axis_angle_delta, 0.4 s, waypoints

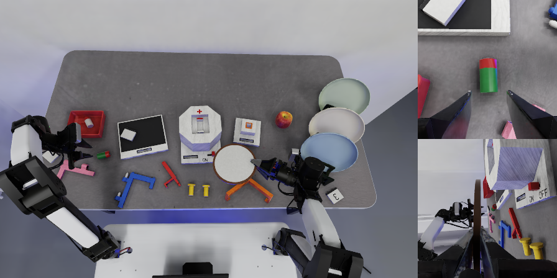R 263 -191 160, 47 87 -14, -6 -12 -99, 6. L 338 411 72, 12 -48 -87, -97 -25 0, 34. Camera -1 -6 942, 41 -4 -91, -2 -100 3

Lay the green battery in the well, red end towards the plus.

right position: 0.0 0.0 0.0; gripper: 0.0
left position: 0.7 -3.1 -5.7; rotation: 0.75 -0.08 0.65 0.7; gripper: 3.5
